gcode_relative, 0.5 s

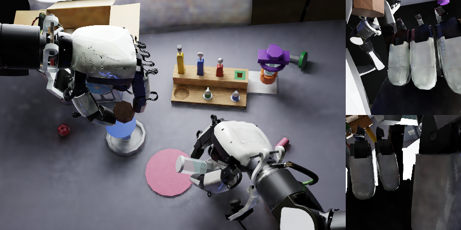R 371 3 67, 1 95 -32, -100 1 1, 26, tips 40 97 68, 43 45 73, 22 73 5, 37 71 -9, 48 71 -25. L 415 113 202, -69 -33 -64, 40 -91 3, 29, tips 45 -98 70, 44 -43 73, 22 -72 11, 34 -72 -3, 47 -70 -18. Camera 136 -7 712, 47 7 -88, 1 -100 -8

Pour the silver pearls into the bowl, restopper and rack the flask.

T1 G91 G1 X-1.0 Y-2.9 Z1.1 A5.3 B0.0 C0.3 S17.8
T2 G91 G1 X0.0 Y0.0 Z0.0 A0.0 B0.0 C0.0 S15.9
